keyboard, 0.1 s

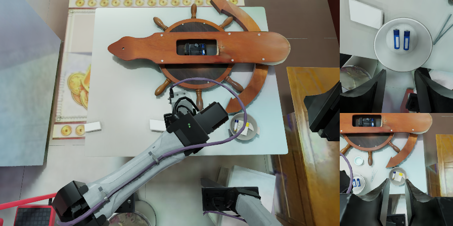R 269 324 103, 5 57 82, 100 -5 -3, 25. L 44 636 77, -7 95 32, 98 1 20, 45. Camera 768, 1 97 23, 100 -1 0

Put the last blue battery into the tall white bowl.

esc
